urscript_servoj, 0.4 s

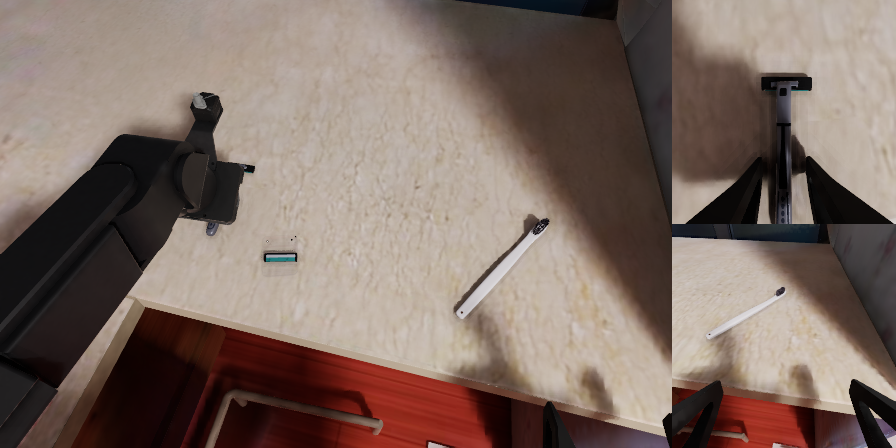R joints 4 6 -2 -106 -5 0 32, 447 -238 52, 94 -1 -33, -1 -100 3, 99. L joints 55 -7 -36 36 34 8 -56, 681 176 13, 47 -4 -88, -8 -100 1, 33. Camera 362 -8 456, 56 6 -83, 10 -100 -1
servoj([0.0716, 0.1006, -0.0360, -1.8531, -0.0796, -0.0020, 0.5564]) # right
rq_move(3) # right
servoj([0.9595, -0.1277, -0.6209, 0.6253, 0.5849, 0.1447, -0.9830]) # left
rq_move(170) # left

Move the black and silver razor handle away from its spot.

servoj([0.9597, -0.1266, -0.6209, 0.6243, 0.5848, 0.1452, -0.9812]) # left
rq_move(255) # left
